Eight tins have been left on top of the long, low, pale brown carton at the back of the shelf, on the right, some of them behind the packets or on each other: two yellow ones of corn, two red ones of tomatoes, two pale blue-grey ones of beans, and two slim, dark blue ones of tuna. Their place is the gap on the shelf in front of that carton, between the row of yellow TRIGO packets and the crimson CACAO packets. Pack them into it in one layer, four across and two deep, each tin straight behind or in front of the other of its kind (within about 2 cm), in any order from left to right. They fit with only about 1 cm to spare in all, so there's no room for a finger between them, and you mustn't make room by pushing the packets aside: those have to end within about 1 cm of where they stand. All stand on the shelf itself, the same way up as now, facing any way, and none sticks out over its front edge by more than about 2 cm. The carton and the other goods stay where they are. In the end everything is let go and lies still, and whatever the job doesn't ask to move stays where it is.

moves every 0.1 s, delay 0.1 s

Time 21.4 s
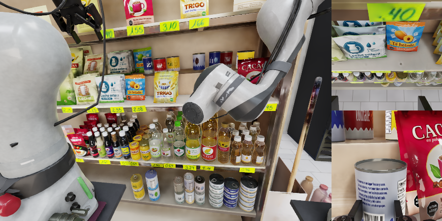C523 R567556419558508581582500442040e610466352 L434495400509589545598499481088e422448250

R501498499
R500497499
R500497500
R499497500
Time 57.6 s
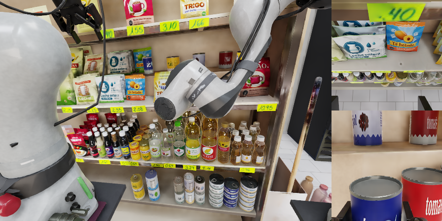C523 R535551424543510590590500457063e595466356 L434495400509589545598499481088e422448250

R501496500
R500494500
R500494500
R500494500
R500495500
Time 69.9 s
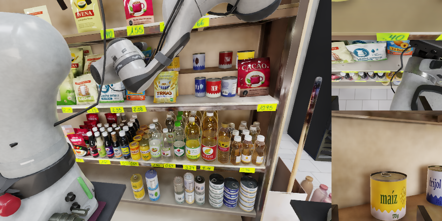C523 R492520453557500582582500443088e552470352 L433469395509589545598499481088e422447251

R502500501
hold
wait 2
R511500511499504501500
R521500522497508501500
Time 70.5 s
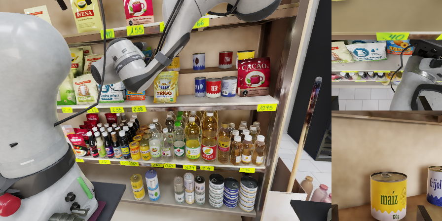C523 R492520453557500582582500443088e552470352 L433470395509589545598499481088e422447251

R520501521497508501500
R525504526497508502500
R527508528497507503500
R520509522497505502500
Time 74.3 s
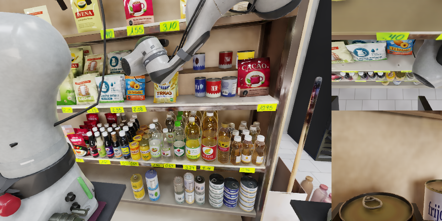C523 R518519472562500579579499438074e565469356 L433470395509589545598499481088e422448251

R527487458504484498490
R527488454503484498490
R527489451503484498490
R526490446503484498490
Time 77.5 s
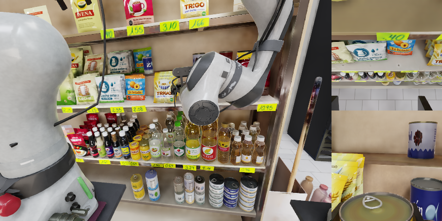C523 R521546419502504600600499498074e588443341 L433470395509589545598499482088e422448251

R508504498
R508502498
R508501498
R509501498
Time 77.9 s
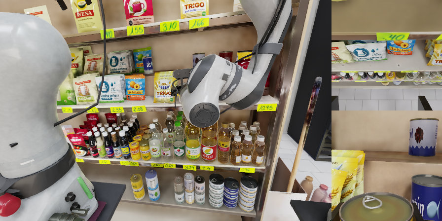C523 R521547420501504600600500499074e588445342 L433470395509589545598499482088e422448251

R508500498
R506499497
R504497496
R502497496
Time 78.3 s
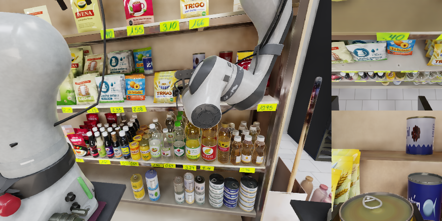C523 R522548420502504600600501498074e588445342 L433470395509589545598499482088e422448251

R502498496
R501498498
R500498499
hold
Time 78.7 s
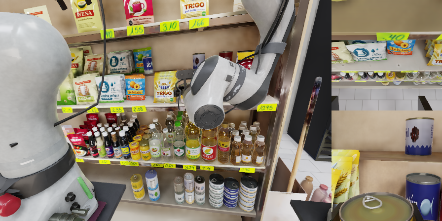C523 R523547419501504600600500499074e587444341 L433470395509589545598499482088e422448251

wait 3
R500502501
R500504501
R500506501
R500506501499500500515
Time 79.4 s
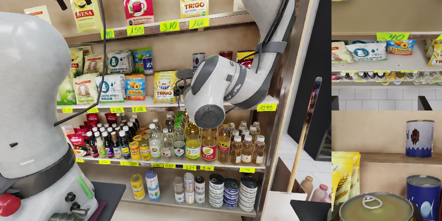C523 R523547419501503600600500499074e587443341 L433470395509589545598499482088e422448251

R500505501499500500515
R499504501499500500515
R499504501499500500510
R499505500
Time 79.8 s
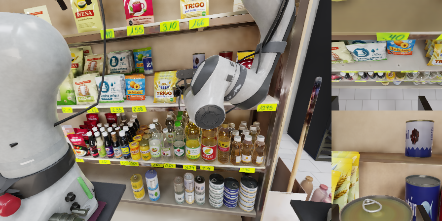C523 R523547419501503600600500499087e587443341 L433470395509589545598499482088e422448251

R499506500
R499506500
R499506500
R499506500
R500506501
R500505501
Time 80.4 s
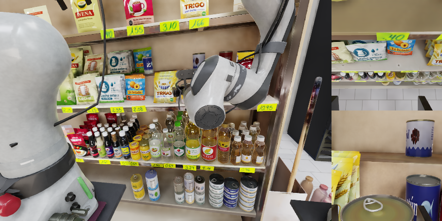C523 R523547419501503600600500499088e587443341 L433470395509589545598499481088e422448251

R500503501
R499503491
R499503480
R499507470
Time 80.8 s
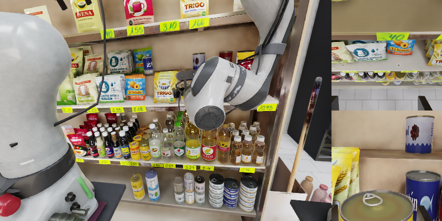C523 R523549418501504600600500499088e587444342 L433470395509589545598499481088e422448251

R501509463
R503513462
R506516464
R508512474501503500500
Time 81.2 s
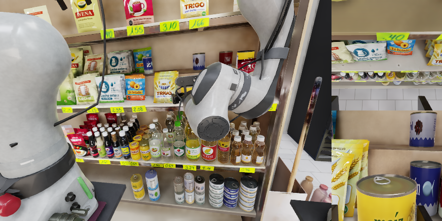C523 R521552410498505600600500502088e585446344 L433470395509589545598499481088e422448251

R509506484501503500500
R508500497501503500460
R507496507501503500460
R507495517502503500460
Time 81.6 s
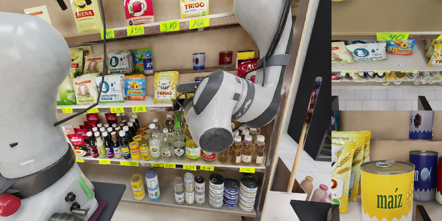C523 R521556406499505600600500501081e584450347 L433470395509589545598499481088e422448251

R506495525501503500467
R504496530501502500477
R502497532500501500487
R501496525
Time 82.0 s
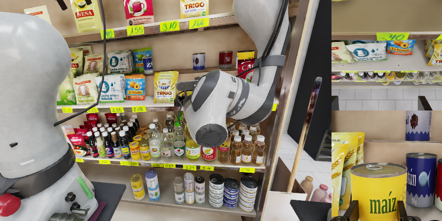C523 R522555412501504600600501499045e584450347 L433470395509589545598499481088e422448251

R502496523
R502496520e498494495
R502497519e497494495
R502496516
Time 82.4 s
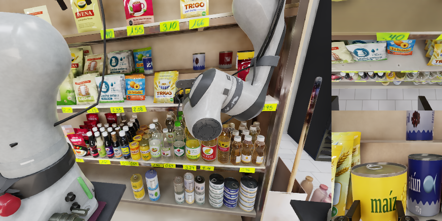C523 R522556419502504600600502498043e585450347 L433470395509589545598499481088e422448251

R501495514
R500494511
R500493511
R500493511
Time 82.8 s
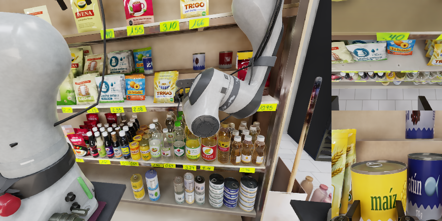C523 R523556423502505600600502498043e585450348 L433470395509589545598499481088e422448251

R500493511
R500493510e492491493
R500493507501499497500e492491492
R500493504501499498500
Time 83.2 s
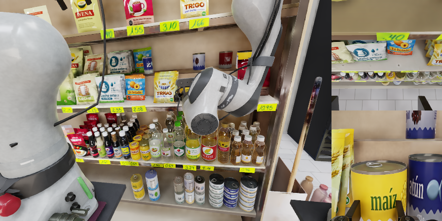C523 R523556425502505600600502498044e585451348 L433470395509589545598499481088e422448251

R499492501
R500492500
R500493500
R500493500
R500493500
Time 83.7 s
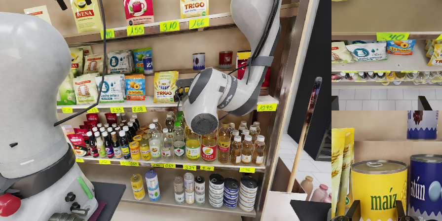C523 R523556426502504600600501498044e584450347 L433470395509589545598499481088e422448251

R500494499
R501496499
R502499498
R503501497
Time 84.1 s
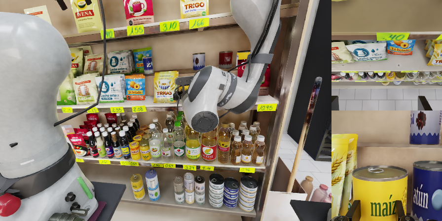C523 R522554427501503600600500499044e583449346 L433470395509589545598499481088e422448251

R503502497
R503502497
R502502498
hold
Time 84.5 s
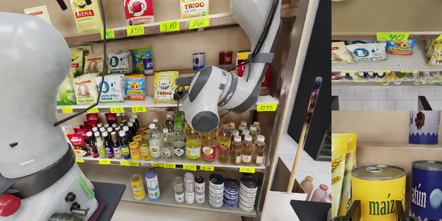C523 R523554426501504600600500499044e583448346 L433470395509589545598499481088e422448251

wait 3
R500499497500499500500
R500498494500498500500
R500497490500497500500
R500494488501496500500
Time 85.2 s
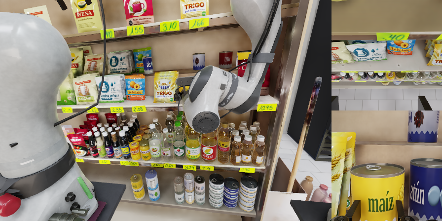C523 R523555425501504600600500499044e583448345 L433470395509589545598499481088e422448251

R501485484501497500500
R502475481
R504460484500501500540
R508450487500504499540
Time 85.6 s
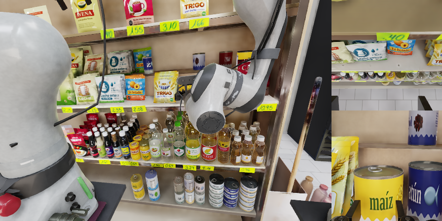C523 R523552421499504600600501501044e582444342 L433470395509589545598499481088e422448251

R512437497499509499540
R516429505500513499533
R518432520501517498524e498468452
R518439533503519497515e501485476
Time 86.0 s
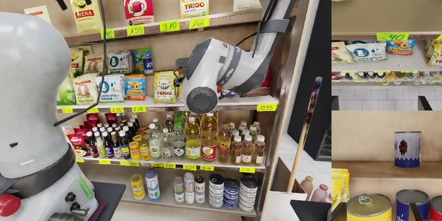C523 R527536420511505599599502489077e582433329 L433470395509589545598499481088e422448251

R515459545503518497506
R514479553501518497500
R512493551500517498500
R512504551499516498500
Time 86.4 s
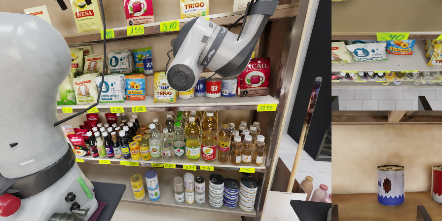C523 R531520430527498596596502473088e580430324 L433470395509589545598499481088e422448251

R511511548498514498500
R510512545498513498500
R509512539498511498500
R507510534498508498500
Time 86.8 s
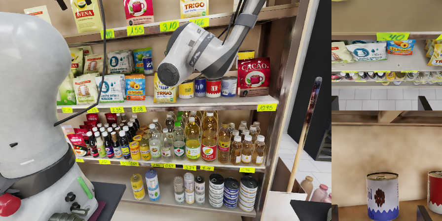C523 R535520441538497592592503462088e581436333 L433470395509589545598499481088e422448251

R506508529498506497500
R506506526498505497500
R505505523498504497500
R504505521498503497500
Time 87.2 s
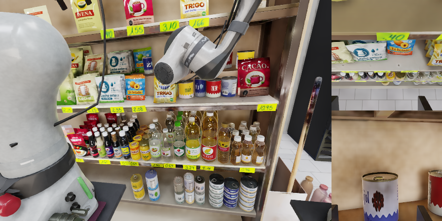C523 R536521447543498590590503457088e582440338 L433470395509589545598499481088e422448251

R504505520498503497500
R504506520498503497500
R504506519498502497500
R503507517498502497500
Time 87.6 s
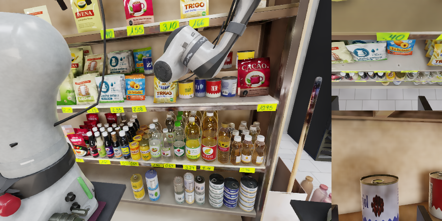C523 R537520450545498589589503455088e582441339 L433470395509589545598499481088e422448251

R502507514499501497500
R501507513499501497500
R501506512499501497500
R501506511499501497500
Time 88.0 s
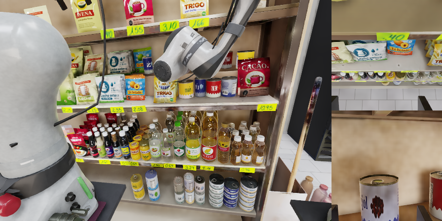C523 R538520451546499589589503454088e582442340 L433470395509589545598499481088e422448251

R501505511499501497500
R502505510499500497500
R501505507
R501503504
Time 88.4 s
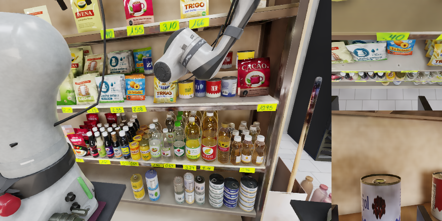C523 R538521453546498589589501454088e583444342 L433470395509589545598499481088e422448251

hold
R500498499
R500497498
R500497498
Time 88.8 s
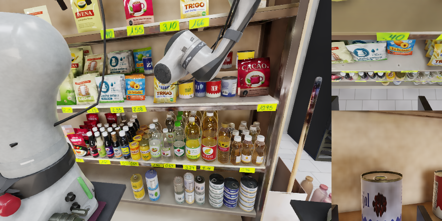C523 R538523454546499589589500454088e583445343 L433470395509589545598499481088e422448251

R500497498
R500497498
R500497498
R501497498
R501497498
R502498498
R502499498
R501500498
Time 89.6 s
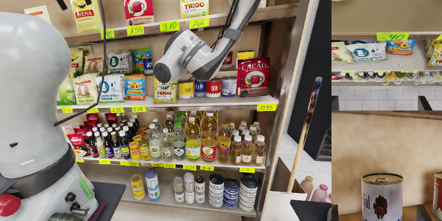C523 R538522454546498589589500454088e583445343 L433470395509589545598499481088e422448251

R501501498
R500501498
hold
hold
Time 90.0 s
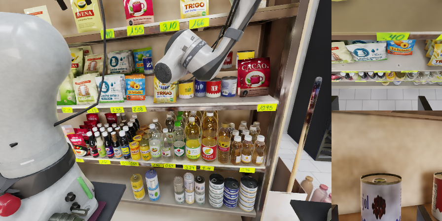C523 R538522453546498589589499454088e583445343 L433470395509589545598499481088e422448251

hold
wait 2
R507501514
R514502527
R515502530
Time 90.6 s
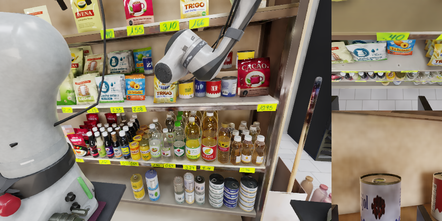C523 R539522454546498589589499454088e584445343 L433470395509589545598499481088e422448251

R518502539
R518504544
R512505537
R509507534
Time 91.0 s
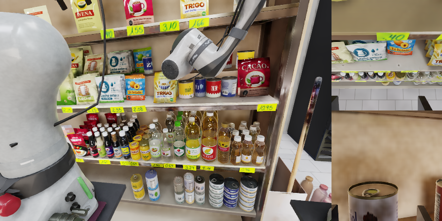C523 R545520462546498589589501454088e586445343 L433470395509589545598499481088e422448251

R506509531
R502510524
R500510518
R498510513
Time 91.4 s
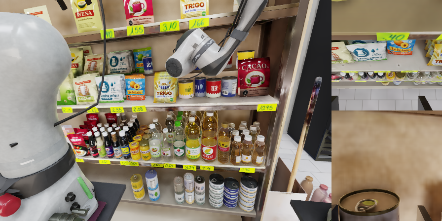C523 R548520468546498589589501454088e588447344 L433470395509589545598499481088e422448251

R496509511
R496508510
R496508510
R497507509499500500460
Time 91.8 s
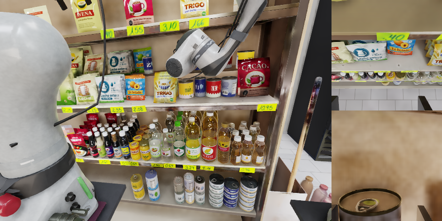C523 R548520469546498589589500454088e588448345 L433470395509589545598499481088e422448251

R498506507499501500460
R498504504500501500460
R498501502500500500460
R499499499500500500460
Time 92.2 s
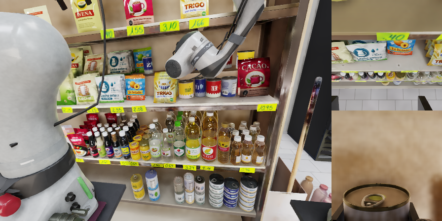C523 R548522471546499589589500454067e588450347 L433470395509589545598499481088e422448251

R500499498500500500460
R501499498500500500460
R501499498
R501499498
R501499498
R501499498
R501491498
R501483498
R505482485500498500490
R509481472500496500490
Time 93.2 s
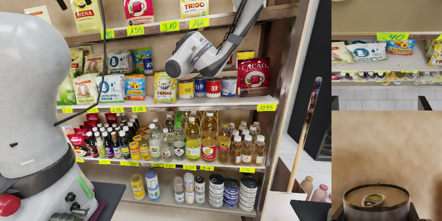C523 R547522472546499589589500454067e588449347 L433470395509589545598499481088e422448251

R514481457501495499490
R519482447501495500490
R519482446502496500490
R520483444502498500490
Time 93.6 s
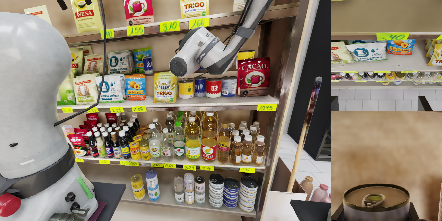C523 R549521464542500591591499458067e590444341 L433470395509589545598499481088e422448251

R519482442
R517483446503500500490
R517483445503502500490
R518483444504504500490
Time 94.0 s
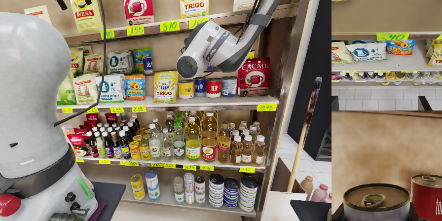C523 R552521450540501591591498460067e589435331 L433470395509589545598499481088e422448251

R517484448504505500490
R517484447504508500490
R518484446505510499490
R517483449506511499490
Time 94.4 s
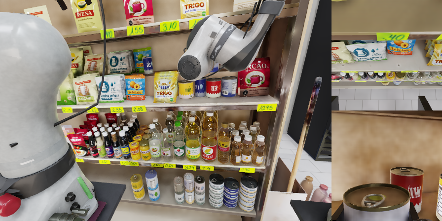C523 R556522437545503589589498455067e585429323 L433470395509589545598499481088e422448251

R517486448506511499490
R516490448506511499490
R515493447506511498490
R512501450506509498490
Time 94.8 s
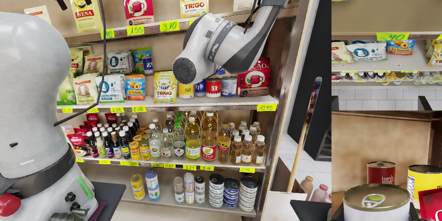C523 R559523423554503584584498446067e581427318 L433470395509589545598499481088e422448251

R510509453506507498490
R508509463505505499490
R507521474504501500490
R507530483504498500490e513524543
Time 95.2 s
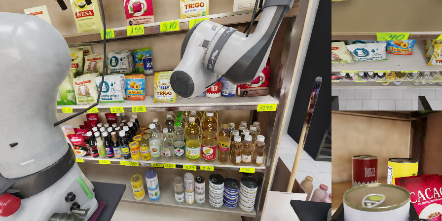C523 R560527411558501582582498442067e579428320 L433470395509589545598499481088e422448251

R507531489504497500490e516528547
R509533495504494500490
R511531499503492501490
R512525501504492501490
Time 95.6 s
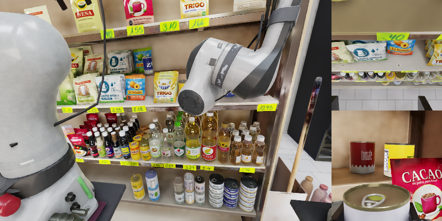C523 R563538408554501584584497446067e582434330 L433470395509589545598499481088e422448251

R512516500504492501490e523519523
R508507500505494500490e523517518
R507503500505495501490
R507502500505496501490
